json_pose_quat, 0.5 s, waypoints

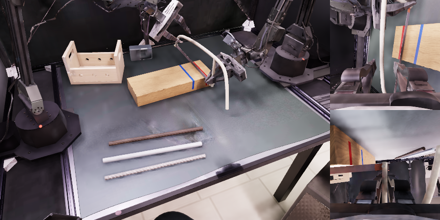R -14 -91 79, -4 95 -31, -100 -2 8, 4. L 147 -64 179, -10 -72 -69, -14 70 -71, 34. Camera -619 305 596, 68 -26 -68, -36 -93 -1
{"right": {"position": [-0.014, -0.091, 0.079], "rotation": [0.388, -0.561, 0.583, 0.442], "gripper": 0.004}, "left": {"position": [0.147, -0.064, 0.179], "rotation": [0.071, 0.044, -0.918, 0.388], "gripper": 0.034}}

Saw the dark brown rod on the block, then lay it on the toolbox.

{"right": {"position": [-0.008, -0.102, 0.103], "rotation": [0.388, -0.559, 0.584, 0.443], "gripper": 0.000}, "left": {"position": [0.059, 0.059, 0.210], "rotation": [0.045, -0.163, -0.928, 0.333], "gripper": 0.035}}
